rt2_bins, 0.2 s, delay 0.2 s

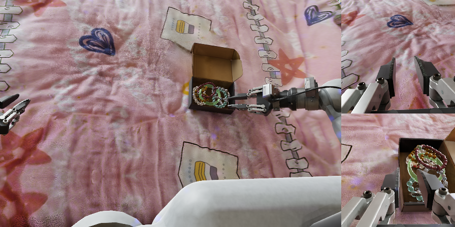R 444 -171 105, 22 82 -54, 98 -18 13, 26. L 393 418 190, 76 -41 -50, -47 -88 0, 24. Camera 14 207 873, 44 -20 -87, -8 -98 18

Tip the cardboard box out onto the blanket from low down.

0 128 128 128 129 129 127 195 128 128 128 128 128 129 195
